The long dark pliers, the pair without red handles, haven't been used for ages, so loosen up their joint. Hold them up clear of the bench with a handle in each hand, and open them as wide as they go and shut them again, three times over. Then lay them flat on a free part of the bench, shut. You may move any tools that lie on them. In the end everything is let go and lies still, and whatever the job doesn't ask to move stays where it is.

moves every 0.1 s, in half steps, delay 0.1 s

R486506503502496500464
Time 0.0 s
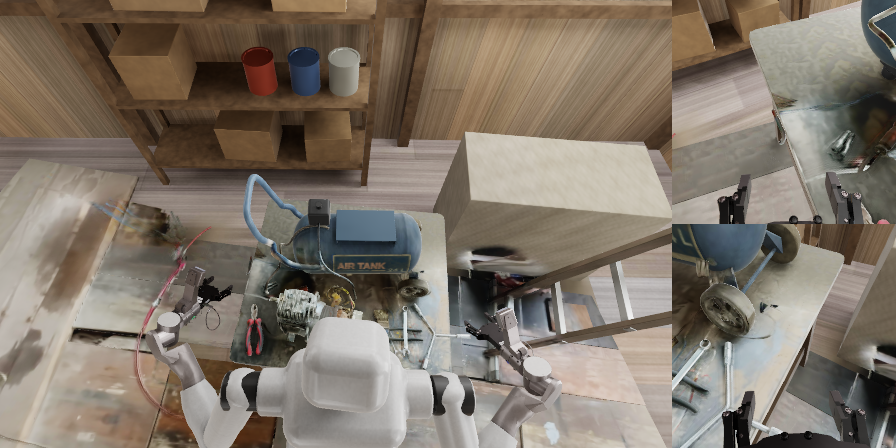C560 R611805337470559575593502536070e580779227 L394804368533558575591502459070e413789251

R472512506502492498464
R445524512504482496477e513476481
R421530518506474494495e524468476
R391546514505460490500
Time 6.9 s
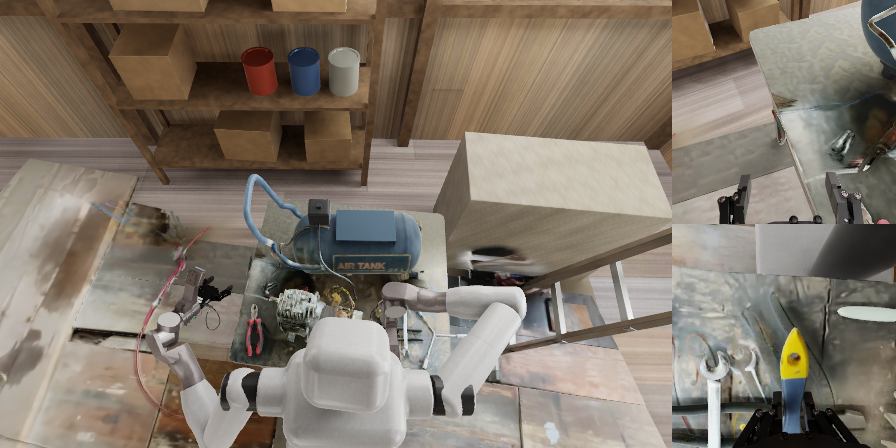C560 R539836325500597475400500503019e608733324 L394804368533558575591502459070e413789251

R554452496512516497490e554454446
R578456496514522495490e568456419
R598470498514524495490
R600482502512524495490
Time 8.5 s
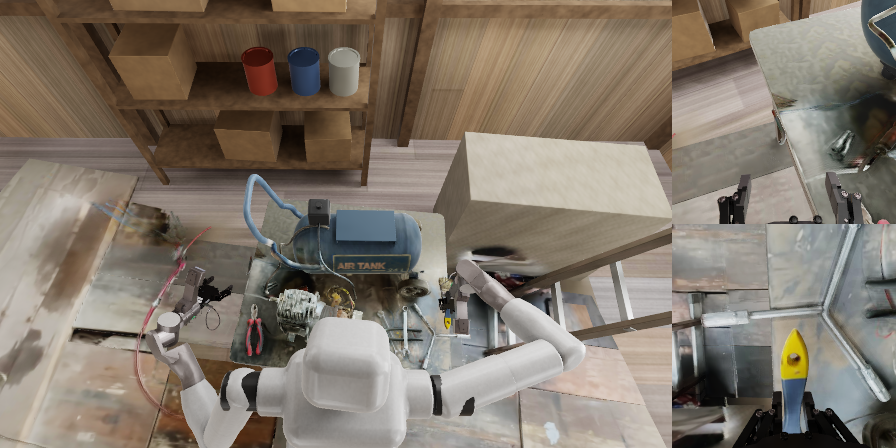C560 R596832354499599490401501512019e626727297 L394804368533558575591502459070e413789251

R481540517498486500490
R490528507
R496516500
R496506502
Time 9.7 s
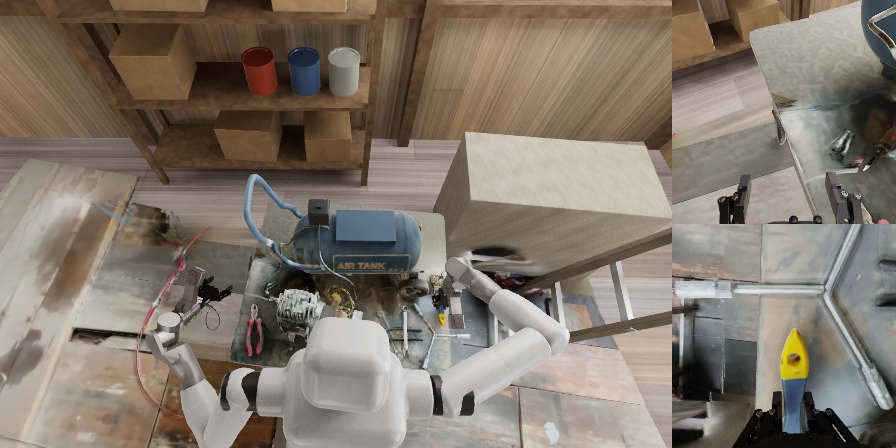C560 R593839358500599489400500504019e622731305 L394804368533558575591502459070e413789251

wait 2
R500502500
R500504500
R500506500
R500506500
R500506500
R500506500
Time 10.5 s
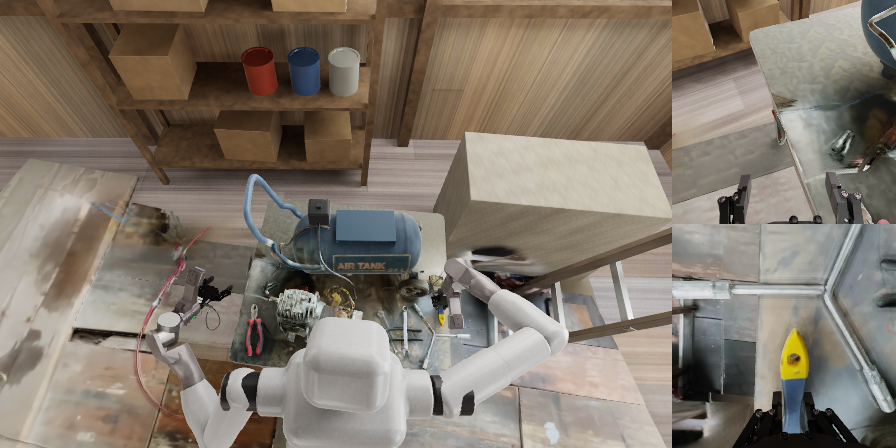C560 R593840358500599489400500504019e622731306 L394804368533558575591502459070e413789251

R500504500
R500504500e497490508
R500506500e497488508
R504504502
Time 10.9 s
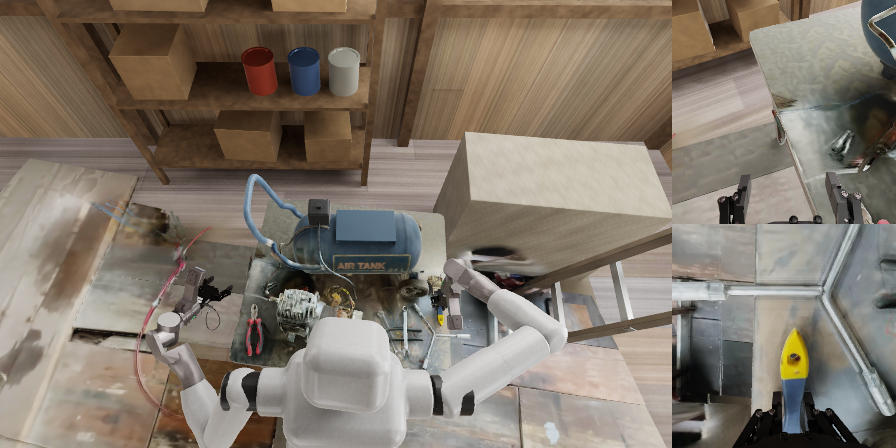C560 R593841358499599489400500504019e622731307 L394804368533558575591502459070e413789251

R504504502
R502504500
R502506498
R502506498
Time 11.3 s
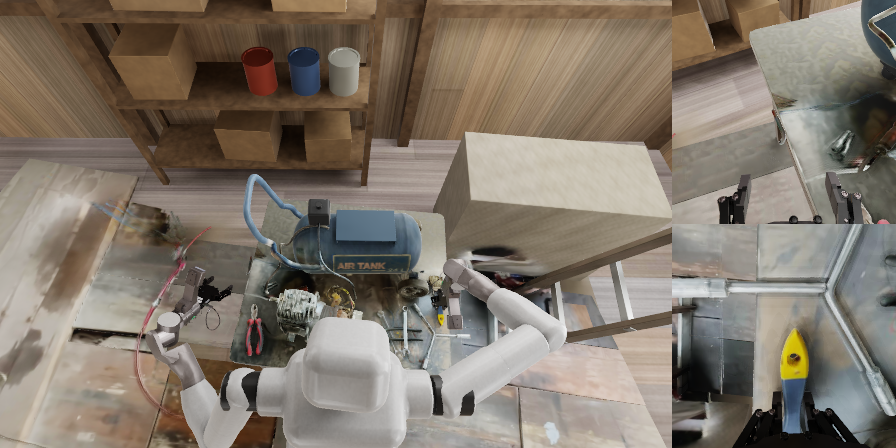C560 R593842358500599489400500504019e621730307 L394804368533558575591502459070e413789251

R502506498
R502508498
R500500500
hold
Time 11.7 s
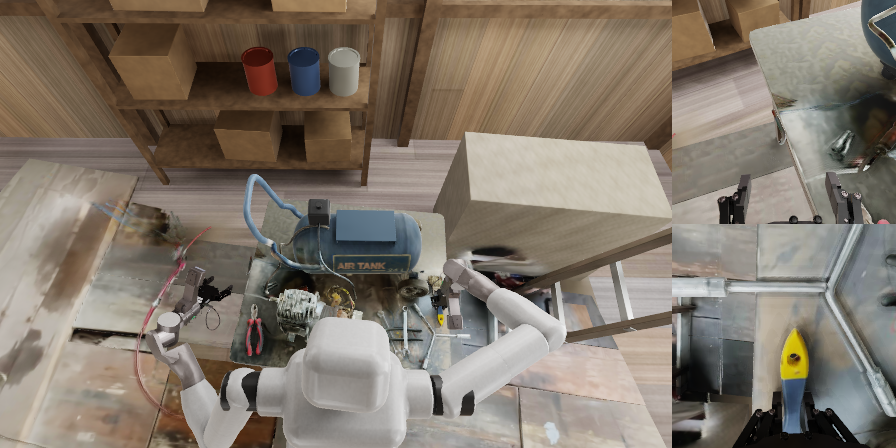C560 R593842358499599489400500504019e621730308 L394804368533558575591502459070e413789251

hold
hold
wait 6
R500500500500500500514
R500500500500500500512
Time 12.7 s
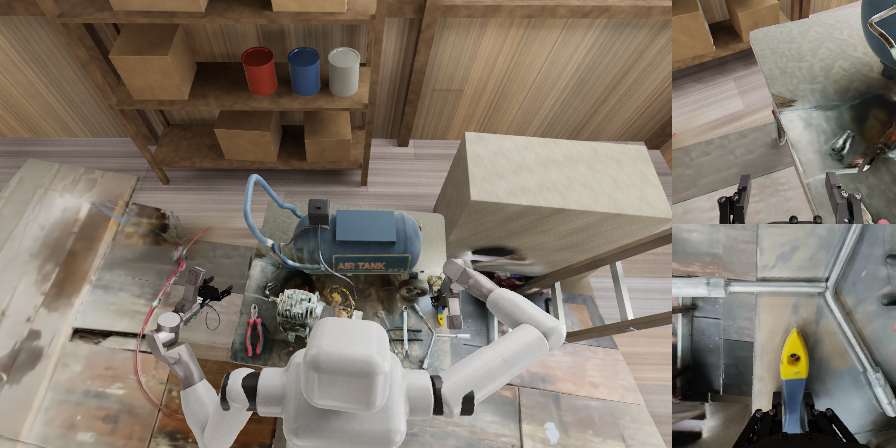C560 R593842358500599489400500504019e621730308 L394804368533558575591502459070e413789251

R500500500500500500510
R498502498
R498504498
R498504498
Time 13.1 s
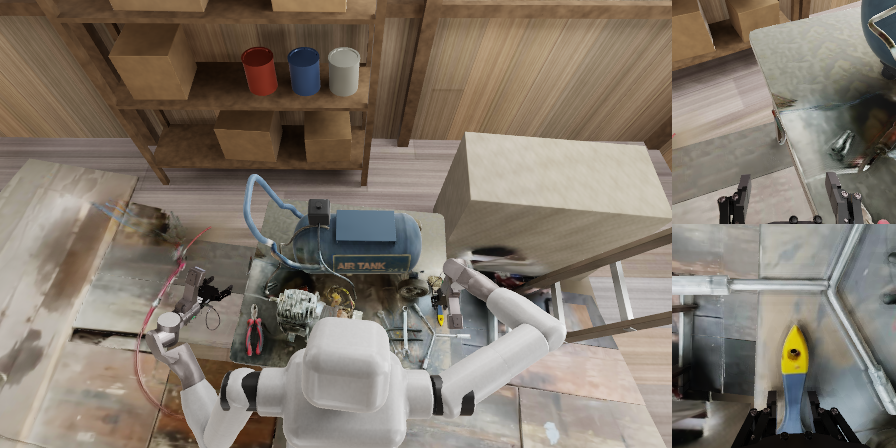C560 R594842359500599489400501504028e621730307 L394804368533558575591502459070e413789251

R498502496
R498502496
R498504498
R496492496
R496480496
R490452495
R483432493
R446434480500498504500
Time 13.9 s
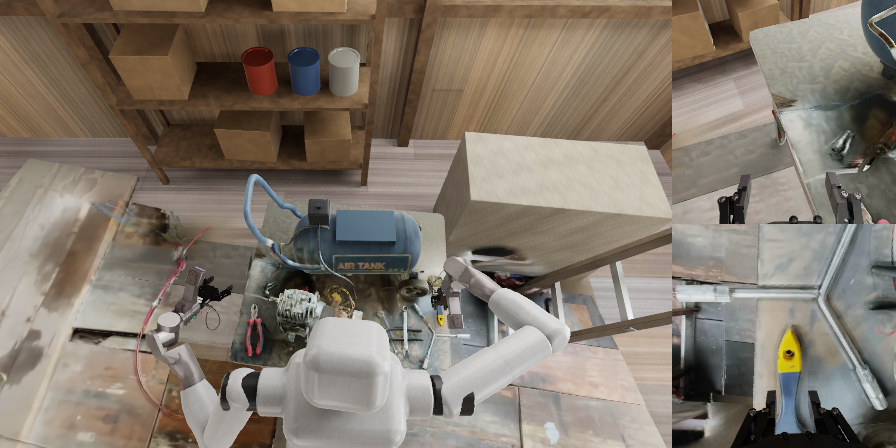C560 R592836357500599488400501504029e622728306 L394804368533558575591502459070e413789251

R417444464
R394470456496498504500
R388492456494500504500
R403502465496500502500
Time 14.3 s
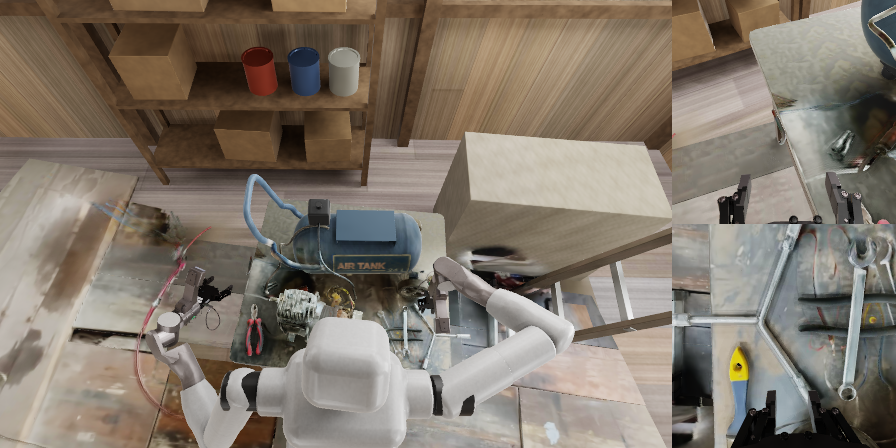C560 R575827350498599487400499505029e622724306 L394804368533558575591502459070e413789251

R417506470496502502500
R444506480e484512525
R463502489496500502500e489510517
R480500496
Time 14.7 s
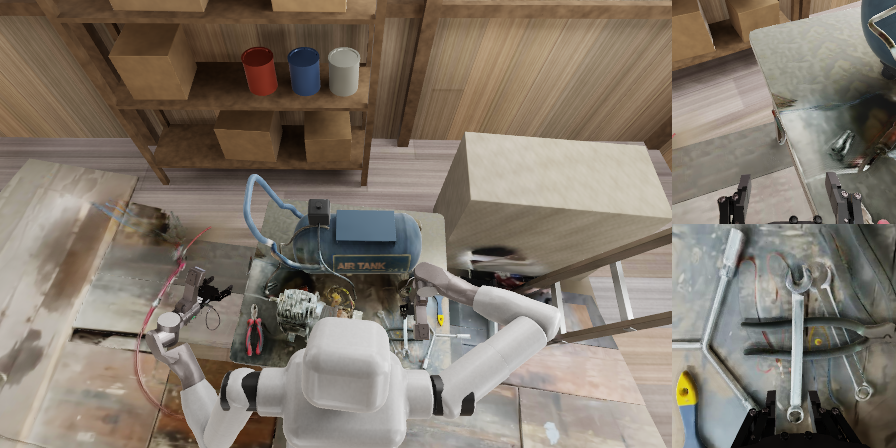C560 R560828344497599484400498507029e618725312 L394804368533558575591502459070e413789251

R492500501
R500500504
R500498504
R498498504
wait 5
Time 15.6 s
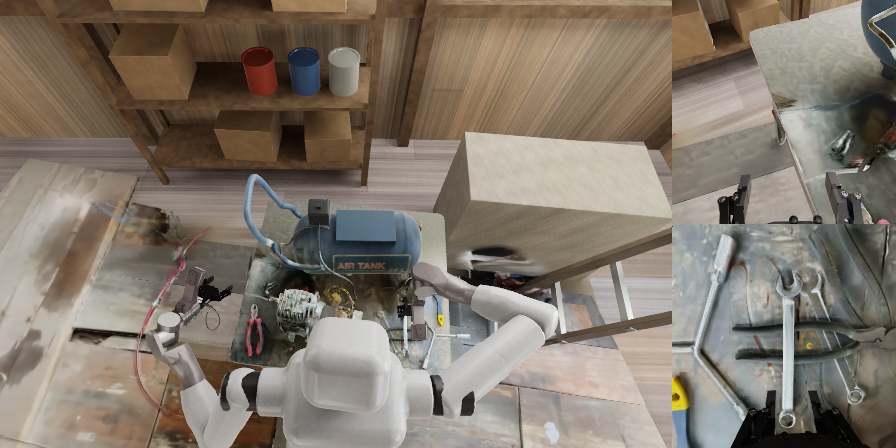C560 R559828344496599483400497507029e618725313 L394804368533558575591502459070e413789251

hold
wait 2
R502506500500500498500
R502510500
R502520500500500496500
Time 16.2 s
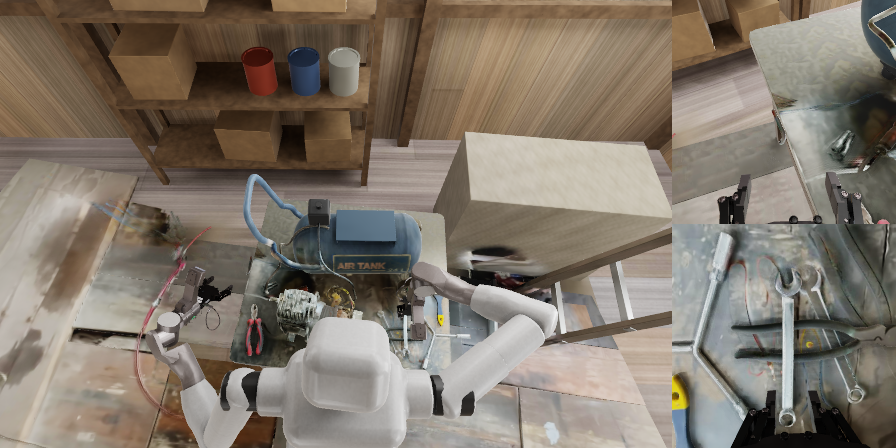C560 R559829344497599484400498507029e617726314 L394804368533558575591502459070e413789251

R502530498
R502536496
R502536496
R502528496
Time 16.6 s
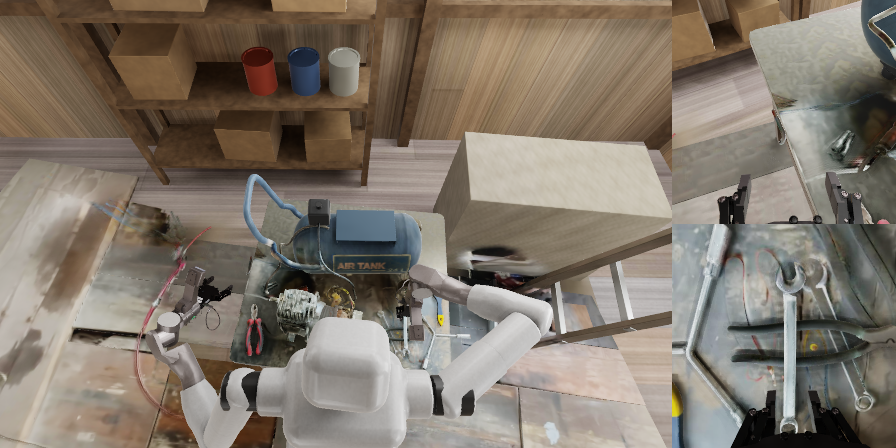C560 R559834345498599484400499507029e616728316 L394804368533558575591502459070e413789251

R502518496
R502510498
R502504498
hold
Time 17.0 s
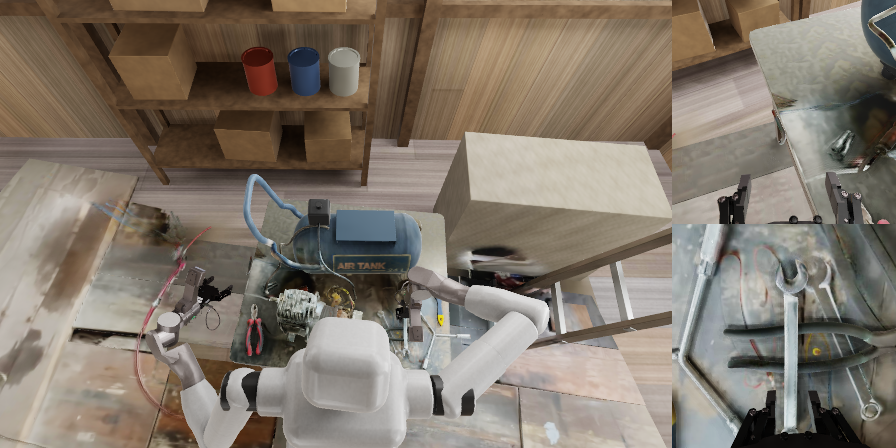C560 R559837345498599484400499507029e615729317 L394804368533558575591502459070e413789251

hold
R502504498500498500491
R502506498500498500491
R500506498498500500494
R500506498
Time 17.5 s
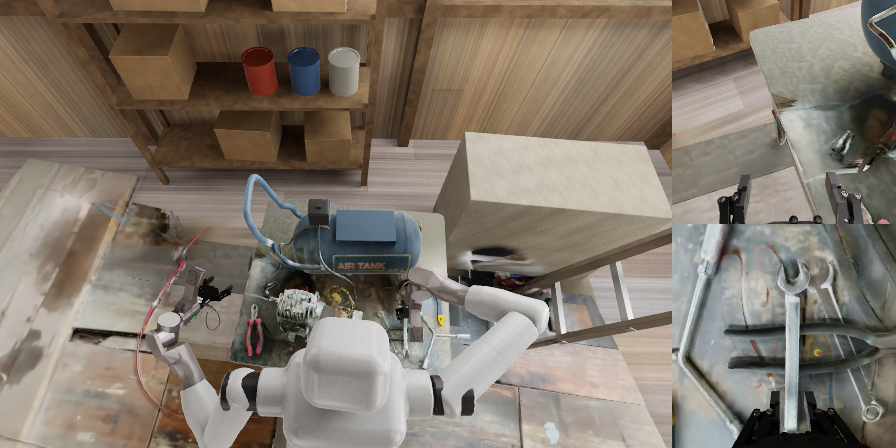C560 R559838345498599484400499506022e615729317 L394804368533558575591502459070e413789251

R500506498
R500506498
R500506498
R502506498
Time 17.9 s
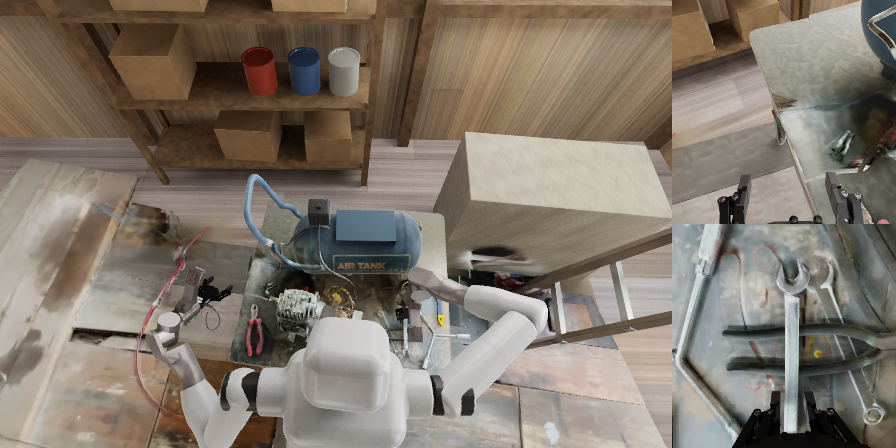C560 R559839344498599483400499507021e615730317 L394804368533558575591502459070e413789251

R502506500
R500506500
R500504498500500500479
R500502498500500500479
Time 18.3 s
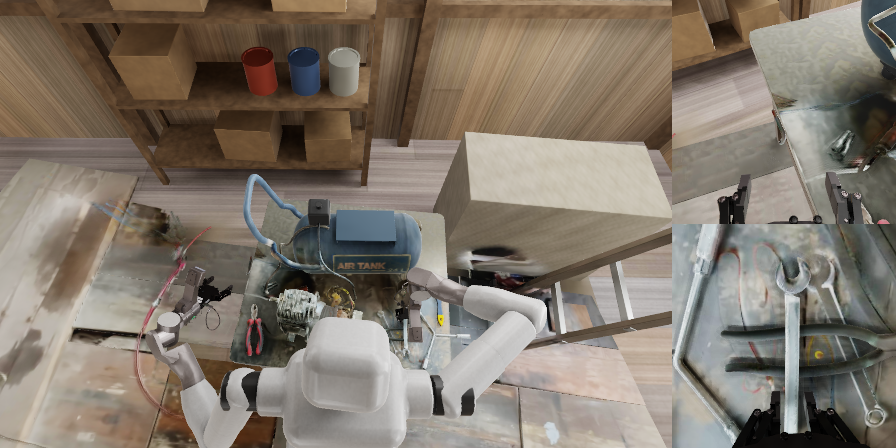C560 R559840345498599483400499507017e614730317 L394804368533558575591502459070e413789251

R502502498500500500489
R502502498500500500489
R500502498500500500489
R500500500
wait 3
R500490500
R502480500
R512462505500514500490
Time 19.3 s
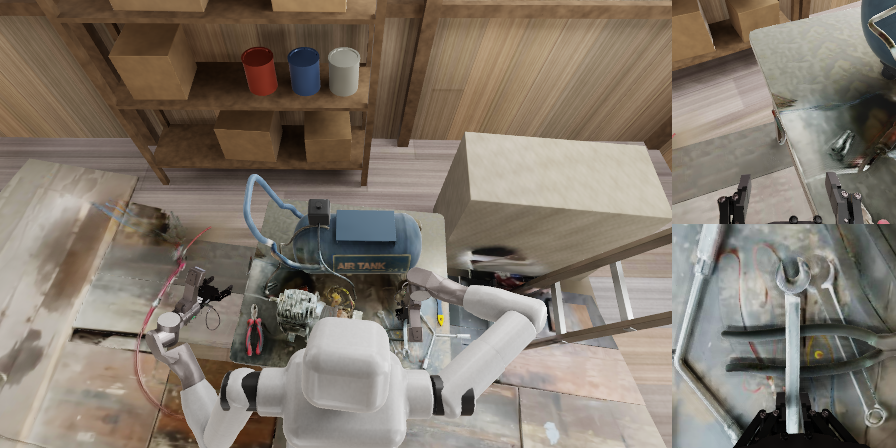C560 R559839344498599483400499507012e615730317 L394804368533558575591502459070e413789251

R521448510500526498490
R530446520502542498490
R534452523504554498490
R534466523502558498490
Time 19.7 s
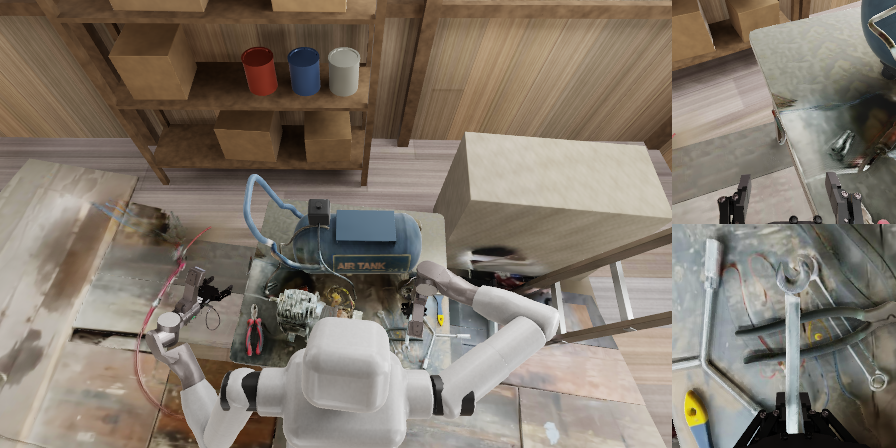C560 R564830346496598483405501531012e619726311 L394804368533558575591502459070e413789251

R524474520502560500490
R518482521502560498490
R511488517502560500490
R499494514502560500490
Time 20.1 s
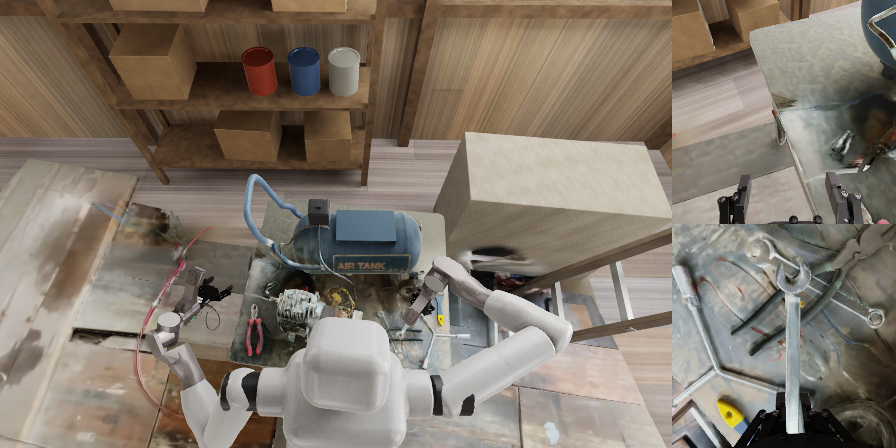C560 R569826350491599487428503569012e623725305 L394804368533558575591502459070e413789251

R491500511502560500490
R475508508502558502490
R466514505500558504490
R450528500500556504490
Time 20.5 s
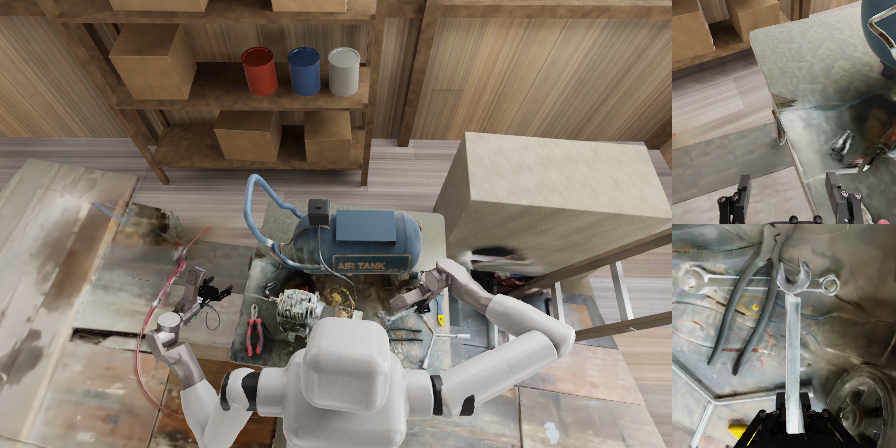C560 R566827352486599494467501594012e624727303 L394804368533558575591502459070e413789251

R438540499502554504490
R441548493500536504490
R455552489500520502490e485546519
R475542494500510500490e489538511
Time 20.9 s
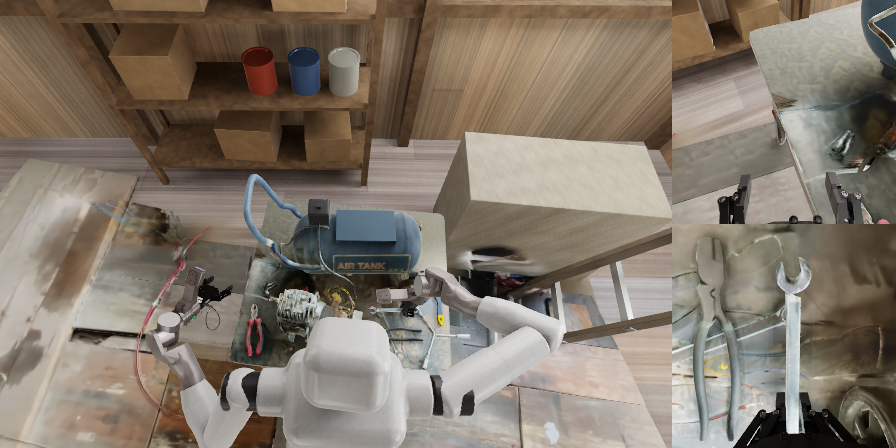C560 R556835353483598501501499600012e622732306 L394804368533558575591502459070e413789251

R487532493
R496514498
R496502500
hold
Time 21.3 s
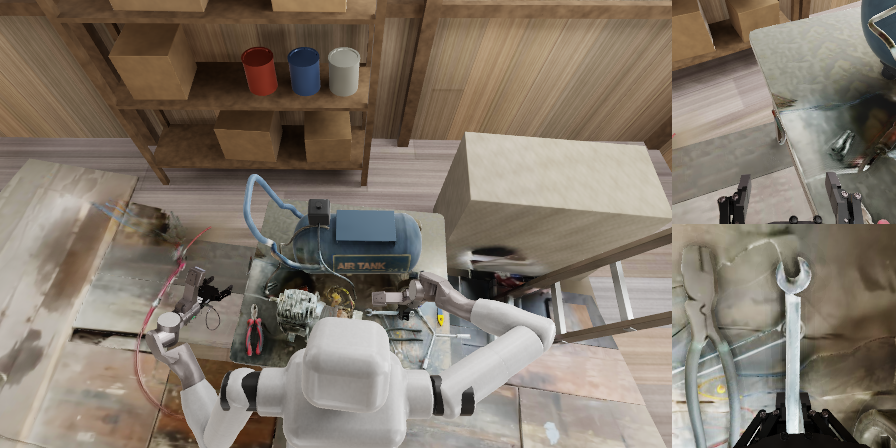C560 R553840352483599501503499600012e620737308 L394804368533558575591502459070e413789251

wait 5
R500502500
R500504500
R500506500
R500506500
R500506500
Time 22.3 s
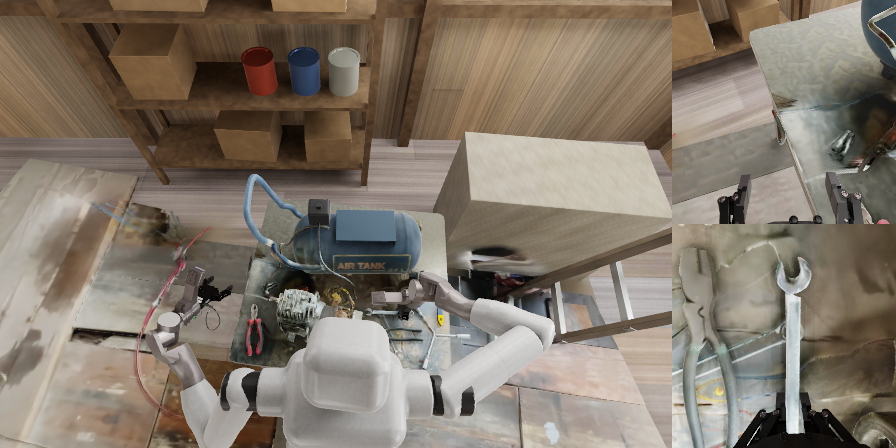C560 R553840352483598502503499600012e620737308 L394804368533558575591502459070e413789251

R502506500
R502506498
R502506498
R502508498
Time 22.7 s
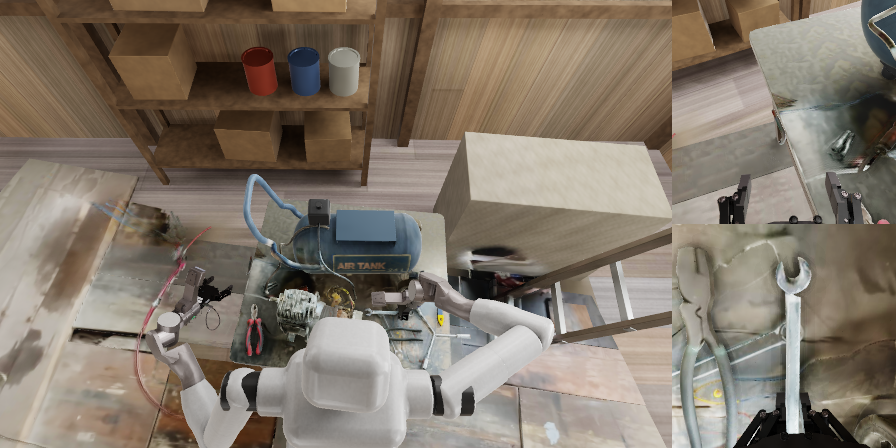C560 R553841352482598502503499600012e620737308 L394804368533558575591502459070e413789251

R502508500
R502508498
R502508498
R502508498
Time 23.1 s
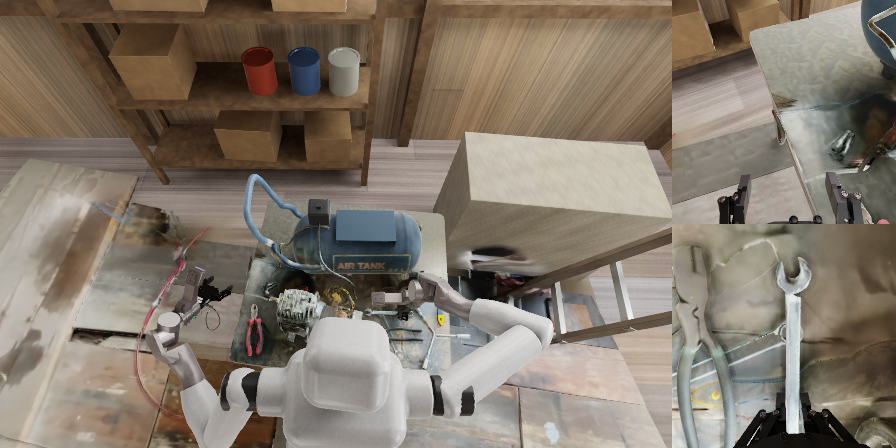C560 R553842352482598502503499600012e619738309 L394804368533558575591502459070e413789251

R500500500
hold
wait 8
R500500500500500500514
R500500500500500500512
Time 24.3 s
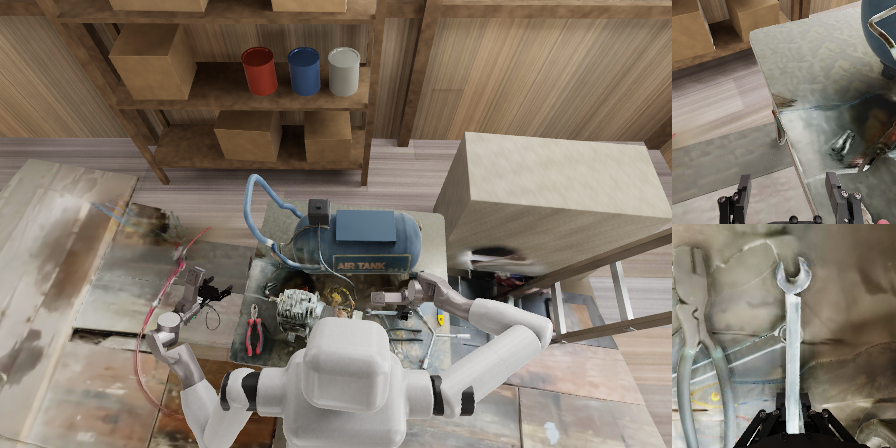C560 R553842352483598501503499600013e619738309 L394804368533558575591502459070e413789251

R500500500500500500509
R500500500
hold
hold
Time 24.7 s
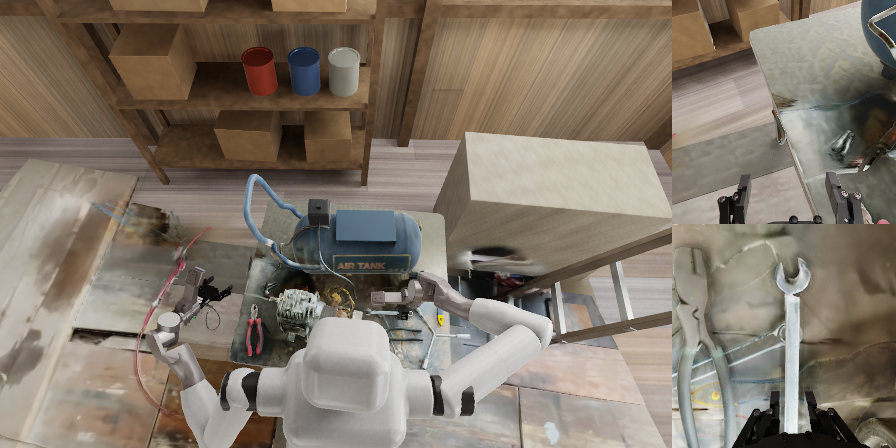C560 R553842352483598501503499600022e619737309 L394804368533558575591502459070e413789251

hold
R500492500
R500486498
R498470494500500502506
R497456488500500504506
R494452470501498510500
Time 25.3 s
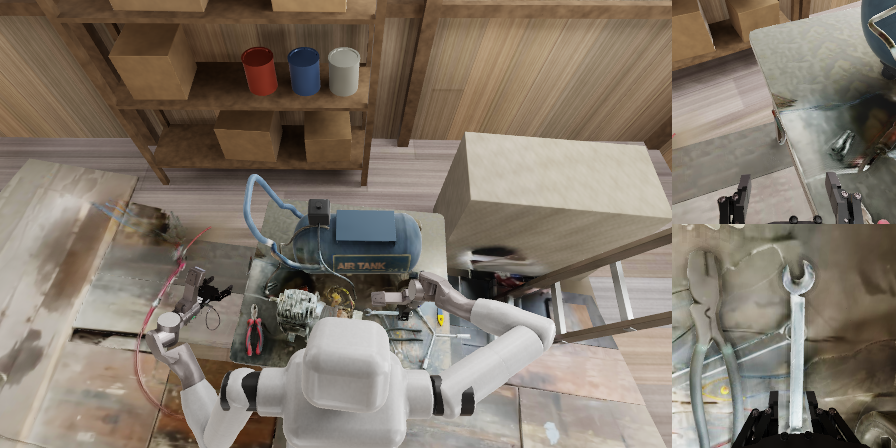C560 R553838351482598501503500600026e621736307 L394804368533558575591502459070e413789251

R490456451501496514500
R492476446501498512500
R494494450501498510500
R497506462498498506500
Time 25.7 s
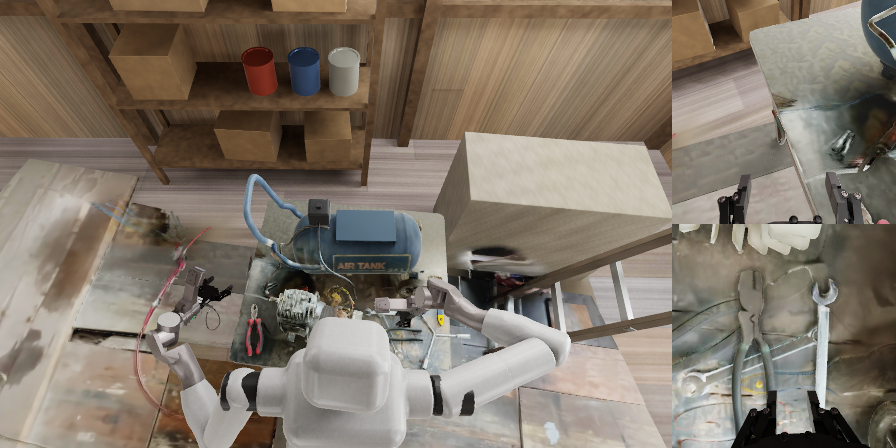C560 R551831342474597501501499600028e625733299 L394804368533558575591502459070e413789251

R498510474
R499506488
R500502494e503508490
Re501508492
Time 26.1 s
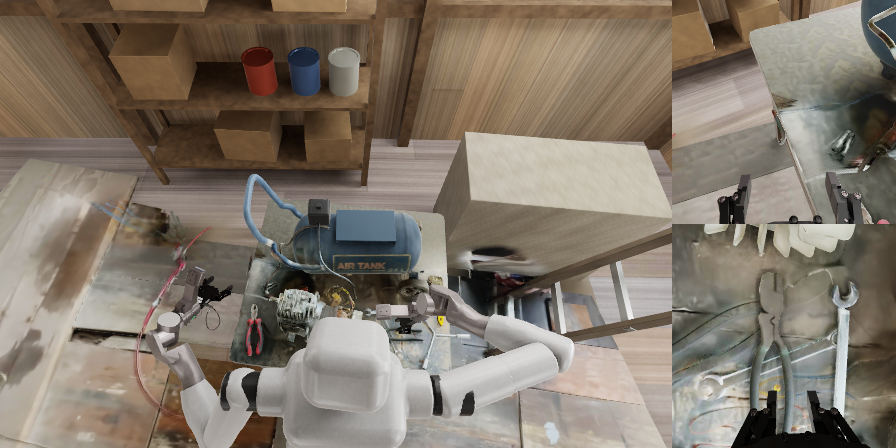C560 R550833338473596500500500600028e626734295 L394804368533558575591502459070e413789251

hold
hold
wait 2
R500502498500498502500
R500504498
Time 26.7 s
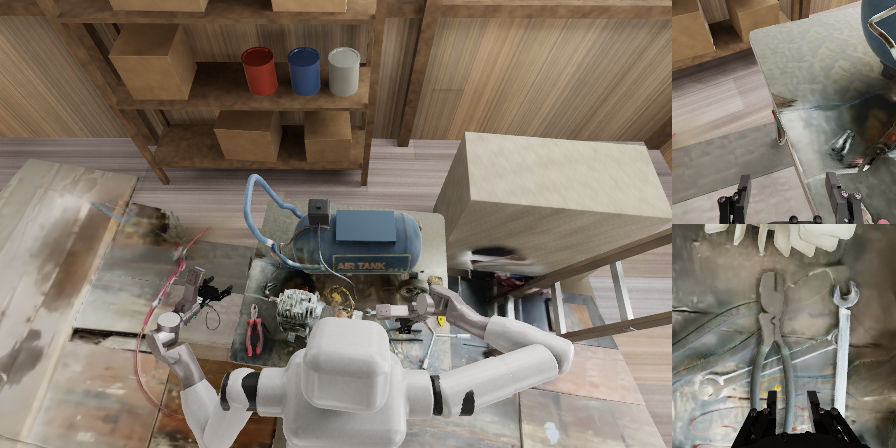C560 R550833338472596500500500600028e626735295 L394804368533558575591502459070e413789251

R502516498500498500500
R502528500
R500534498
R500534498
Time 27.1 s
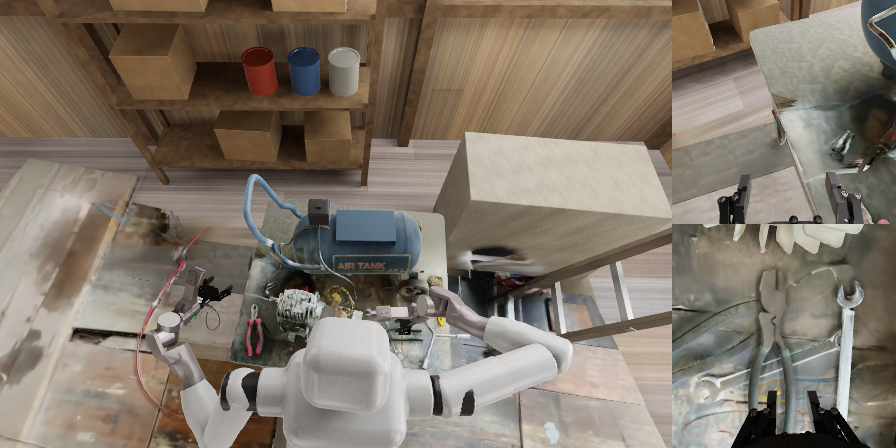C560 R550836338472596500499499600028e626735295 L394804368533558575591502459070e413789251

R500526498
R500518498
R500510498
R500504498
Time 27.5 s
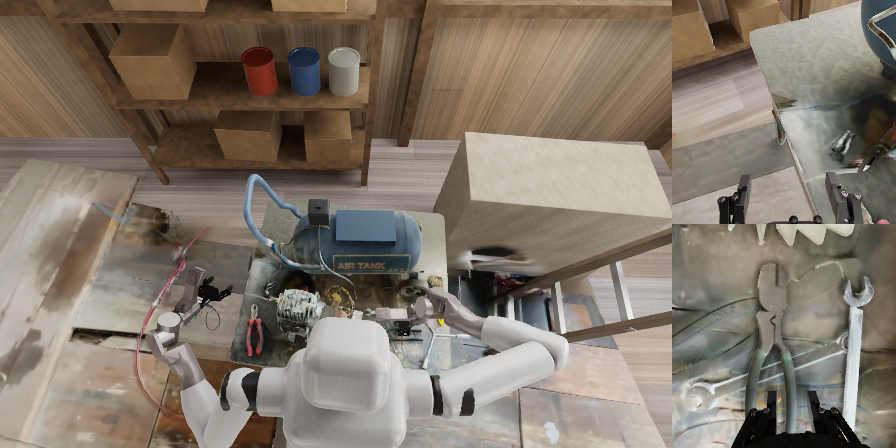C560 R550840338472596500499500600028e625737297 L394804368533558575591502459070e413789251

hold
hold
R500504500500498500490
R500506500500498500490
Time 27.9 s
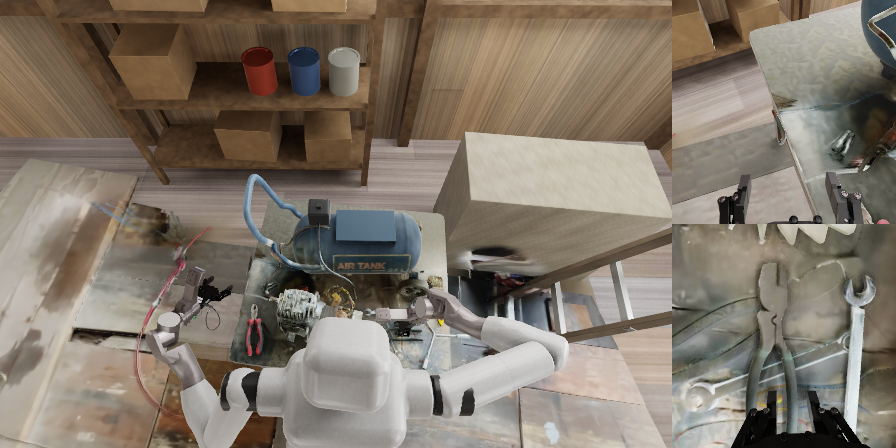C560 R550840338472596500499500600026e625737297 L394804368533558575591502459070e413789251

R500506500500500500493
R500506498
R500506498
R500508500
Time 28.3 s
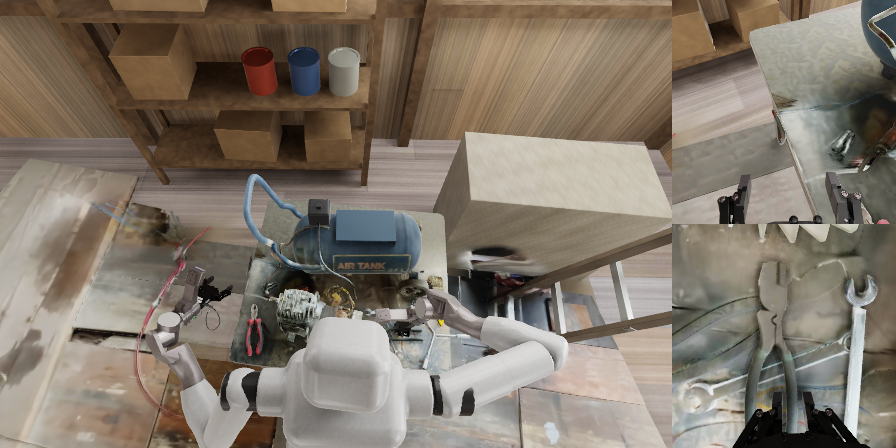C560 R550841338472596500499500600018e625737297 L394804368533558575591502459070e413789251

R500508500
R500506500
R498506500
R500500500
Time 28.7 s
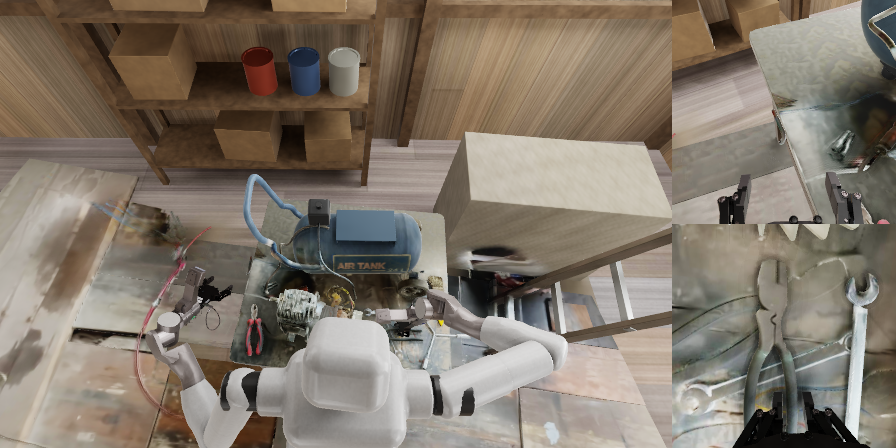C560 R550842338472596500499499600017e625738297 L394804368533558575591502459070e413789251

R500500500
hold
hold
R500500500500500500483
R500500500500500500483
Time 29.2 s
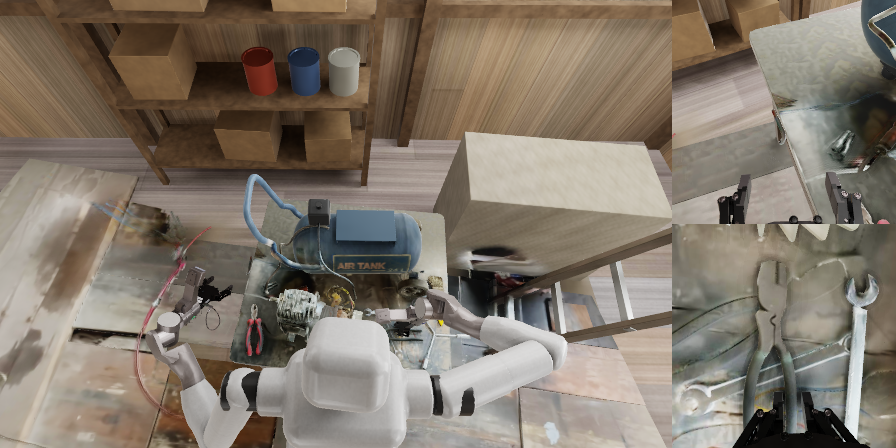C560 R550842338472596500498499600014e625738298 L394804368533558575591502459070e413789251

R500500500500500500490
R500500500500500500490
R500500502500500500490
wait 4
R502490500 L508494499500502498460
R504480500 L516488501502506496460
